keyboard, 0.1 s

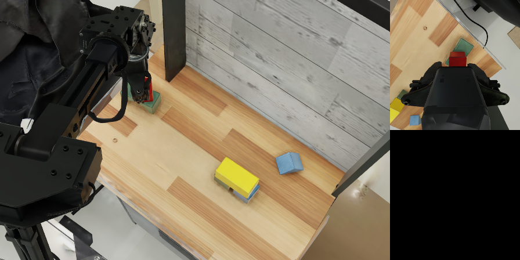R -82 679 342, 0 100 -1, -9 1 100, 41. Camera 764, 0 93 36, 100 0 0

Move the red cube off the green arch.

> f2 s1
